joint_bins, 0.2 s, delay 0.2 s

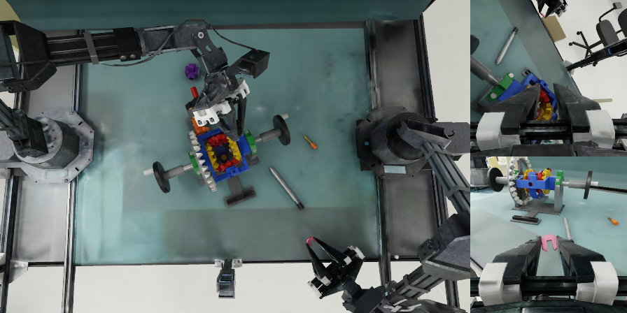R joints 74 48 3 -60 111 147, -271 -220 72, 79 62 -2, 62 -79 0, 21. L joints 19 20 -2 -60 74 56, -14 -25 208, -76 -37 -53, -65 47 60, 18. Camera -161 -10 797, 16 -2 -99, -2 -100 2

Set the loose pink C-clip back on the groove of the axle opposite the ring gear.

128 128 128 128 128 128 46 114 131 120 128 113 97 73
